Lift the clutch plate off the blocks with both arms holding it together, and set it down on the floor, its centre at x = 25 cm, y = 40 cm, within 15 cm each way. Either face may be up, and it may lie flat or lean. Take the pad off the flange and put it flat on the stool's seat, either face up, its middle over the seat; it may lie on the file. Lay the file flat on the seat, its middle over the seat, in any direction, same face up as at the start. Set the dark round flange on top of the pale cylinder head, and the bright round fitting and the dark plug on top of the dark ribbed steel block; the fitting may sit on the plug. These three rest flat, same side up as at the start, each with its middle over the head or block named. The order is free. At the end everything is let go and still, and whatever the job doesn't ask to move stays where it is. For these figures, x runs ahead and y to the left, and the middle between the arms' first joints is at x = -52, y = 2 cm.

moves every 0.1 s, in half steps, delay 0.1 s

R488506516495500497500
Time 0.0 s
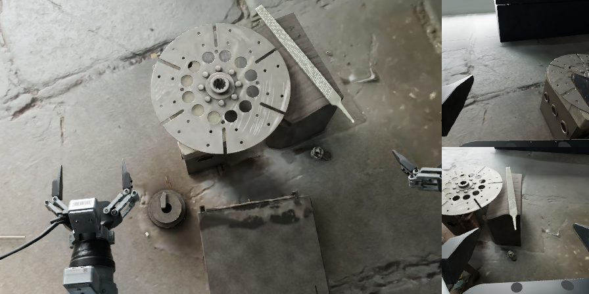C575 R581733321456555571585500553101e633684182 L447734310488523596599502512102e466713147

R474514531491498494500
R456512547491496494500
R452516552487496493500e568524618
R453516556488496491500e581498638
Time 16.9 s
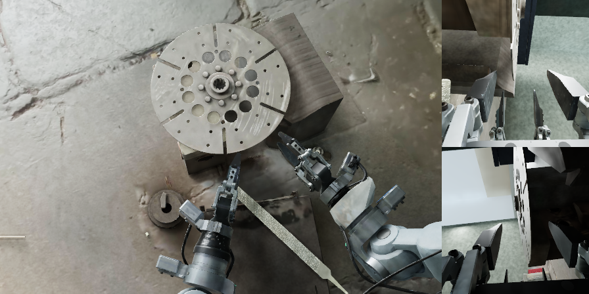C575 R527771331432508573502600491055e639700267 L509770321525508597498400509056e463727170

R473496535e486518497 L512500542e489516543
R477498527e490516491 L510502533e480512540
R485500521 L508504527
R491502510 L505504514
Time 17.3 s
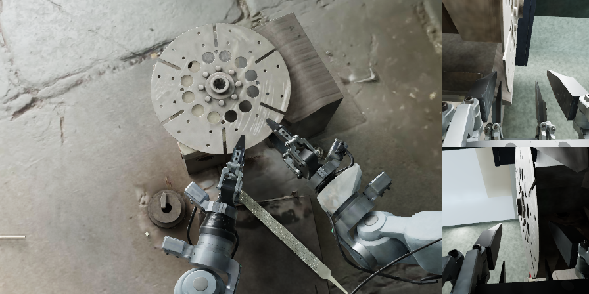C575 R522771337432508573502600491055e637702267 L511770328525508597498400509056e462730177

R489498510 L503502511
R489498512 L505502514e482504522
R489498512 L504502516e477504525
R491498512e496508493 L505502512
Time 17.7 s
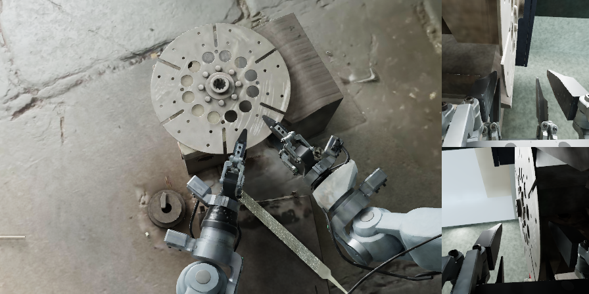C575 R521770338432508573502600492055e636704267 L512769331525508597498400509056e461731180

R489498512e496510491 L503504511
R491500510 L503504513
R493502504 L503502511
R495502503500500500460 L503502505500500500460e484500515
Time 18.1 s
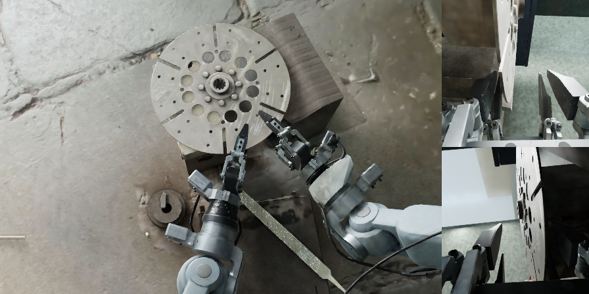C575 R519770340432508573502600492049e635705266 L513770333525508597498400509051e460731183

R497500503500500500460 L500502500500500500460e483500510
R500498502500500500460 L500502500500500500460
R500496502500498500474 L500498502500500500473
R500496502500498500487 L500498502500500500485
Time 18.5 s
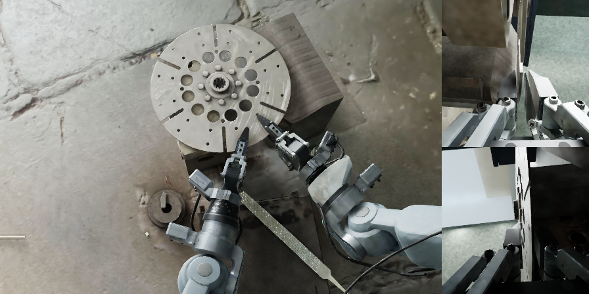C575 R519770340432508573502600491002e634705267 L513770333525508597498400509002e459732184

hold
hold
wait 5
R500486500502500500498 L502486499502500500498
R502472500504500501498 L502472499506500501498
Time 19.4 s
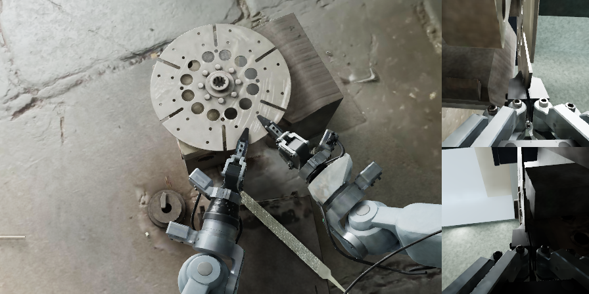C575 R519770341432508573502600491002e635704267 L513769334525508597498400509002e458731184

R506442501509500504498 L504442501510500502498
R505414503513502505498 L505416503514500503498
R487404509517494498498 L488408507516492494498
R468412513517488488498e520468511 L471416509516486483498e501498494
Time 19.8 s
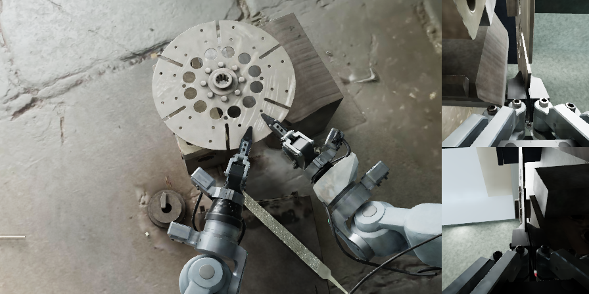C575 R519760340431507572505600495002e638700268 L513760333524505597498400505002e457731182

R444438509514486483498e504486516 L449444506514484479498e499498494
R430454507510488484498 L435460505514484479498
R435466507507488487498 L437470503511486482498
R433474506507490487498 L437478505511488482498
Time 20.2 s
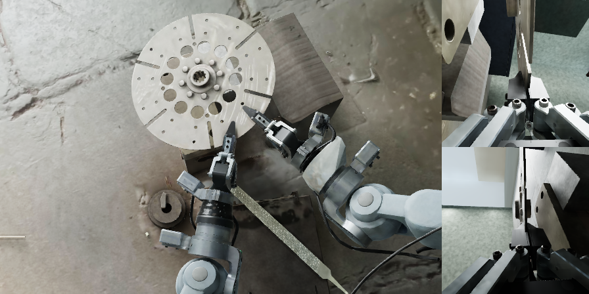C575 R508755340425515565520598501002e638698272 L503756333514498599483402500002e458730180

R426480507508488485498 L431484504509486480498
R424482506507488487498e466524520 L427486503509486482498
R424484506510488486498e465526518 L429488503511486482498e496500501
R424486506508488485498 L427492505511486482498e494500507
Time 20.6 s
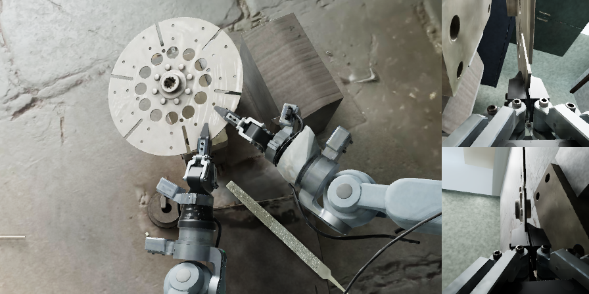C575 R494756340423524559534594506002e632700278 L490758332505494600468405496002e459730178

R426488508507488487498 L429494505510486484498
R424490508507488487498 L428494507510486484498
R422494508508488485498 L426498507509486482498
R422494508508488485498e443522529 L427498505509486482498
